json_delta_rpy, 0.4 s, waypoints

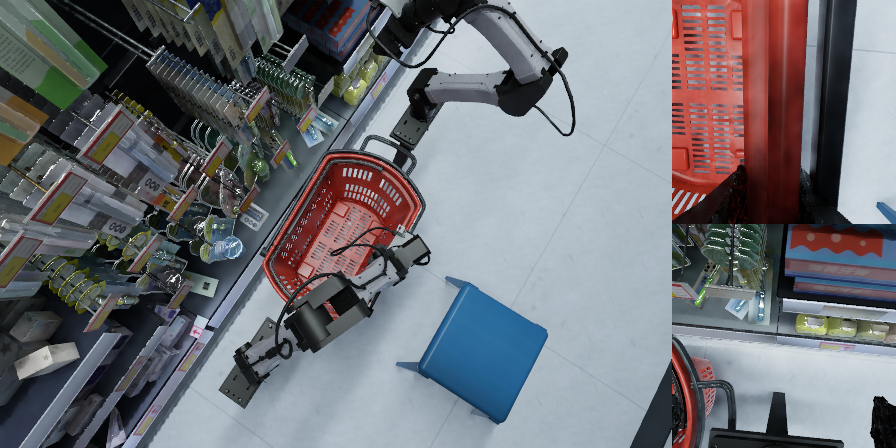R 143 -394 672, 49 4 -87, 8 -100 0, 94. L -144 -11 348, 4 -23 -97, -100 -6 -3, 24. Camera -89 173 1488, 11 -16 -98, -84 -55 0

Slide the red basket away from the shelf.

{"right": {"position": {"x": 13.1, "y": 40.8, "z": -118.1}, "rotation": {"roll": 0.5, "pitch": -5.6, "yaw": -9.6}}, "left": {"position": {"x": -106.1, "y": 6.6, "z": 5.9}, "rotation": {"roll": 0.4, "pitch": 0.8, "yaw": -0.5}, "grip": 0.00}}
